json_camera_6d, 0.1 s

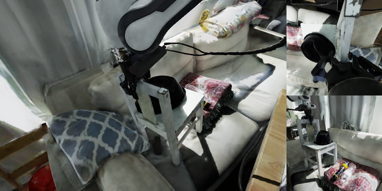R -7 -12 610, 27 71 65, -64 63 -44, 60. Camera 842, -6 -72 -69
{"arm": {"position": [-0.007, -0.012, 0.610], "rotation": [0.723, 0.297, -0.623, -0.637, 0.635, -0.437], "gripper": 0.060}}

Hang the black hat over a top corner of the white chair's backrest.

{"arm": {"position": [-0.007, -0.016, 0.607], "rotation": [0.727, 0.292, -0.622, -0.633, 0.635, -0.442], "gripper": 0.060}}
